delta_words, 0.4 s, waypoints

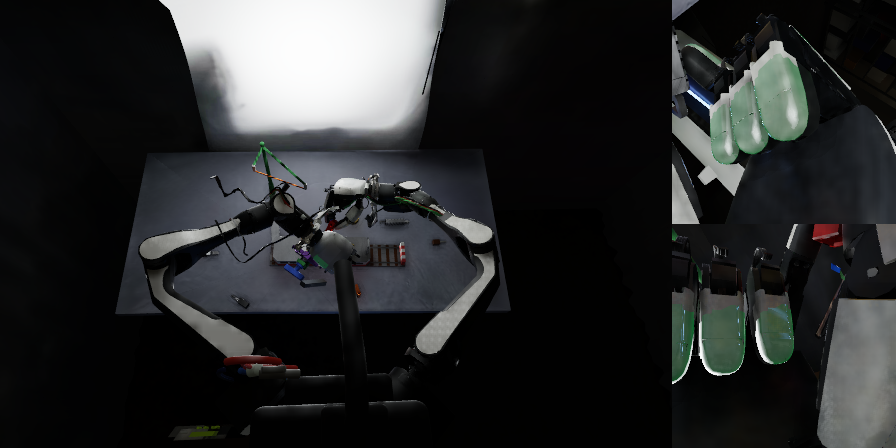R 14 1062 548, -59 24 -77, 80 1 -60, 16, tips 31 87 67, 35 47 74, 15 70 -3, 30 67 -19, 44 66 -31. L 16 1037 417, 12 98 14, 80 -1 -60, 16, tips 8 -95 84, 7 -52 87, 16 -80 19, 36 -79 13, 54 -79 7. Camera 1203, 2 89 46, 100 -2 0

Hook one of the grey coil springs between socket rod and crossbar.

R tipleft 1 close 16t500500500i500500500 L left 1 down 18 away 18 tipaway 1 cw 1 tipright 1 close 16t500500500i500500500r500500500
